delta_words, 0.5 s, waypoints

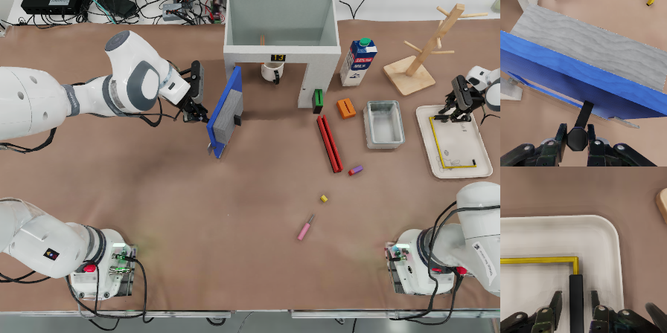R 754 1022 598, -22 97 1, -5 -2 100, 34. L -160 833 492, 41 91 -1, 4 -3 -100, 23. Camera 1043, -1 94 35, 100 1 0

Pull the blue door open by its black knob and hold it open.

R right 2 up 38 away 3 tipaway 1 ccw 1 tipright 1 open 1 L left 11 away 8 ccw 1 close 23
